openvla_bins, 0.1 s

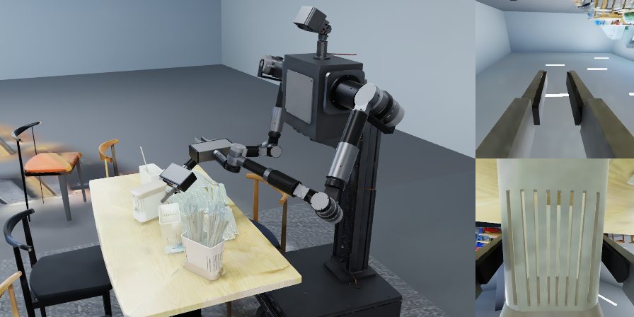R -332 162 2033, -63 69 -36, 68 25 -69, 66. L -146 -72 1876, -45 -36 82, -89 17 -41, 17. Camera 927, 0 -94 -34

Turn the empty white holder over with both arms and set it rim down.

128 128 128 127 129 130 189 128 128 128 128 128 128 52
